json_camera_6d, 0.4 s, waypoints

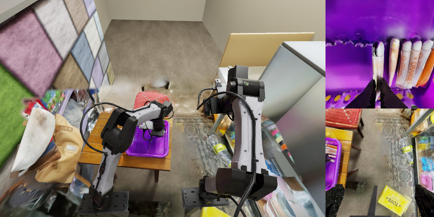R 231 9 652, -3 25 97, 100 -2 4, 94. L -26 161 891, -1 66 75, 13 -74 66, 7. Camera 810, 1 -64 -76
{"right": {"position": [0.231, 0.009, 0.652], "rotation": [-0.032, -0.968, 0.249, 0.999, -0.023, 0.040], "gripper": 0.094}, "left": {"position": [-0.026, 0.161, 0.891], "rotation": [-0.991, -0.105, 0.079, 0.131, -0.744, 0.656], "gripper": 0.007}}

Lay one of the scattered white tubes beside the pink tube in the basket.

{"right": {"position": [0.231, 0.010, 0.652], "rotation": [-0.032, -0.968, 0.250, 0.999, -0.023, 0.040], "gripper": 0.094}, "left": {"position": [-0.028, 0.167, 0.904], "rotation": [-0.992, -0.107, 0.065, 0.124, -0.751, 0.648], "gripper": 0.001}}
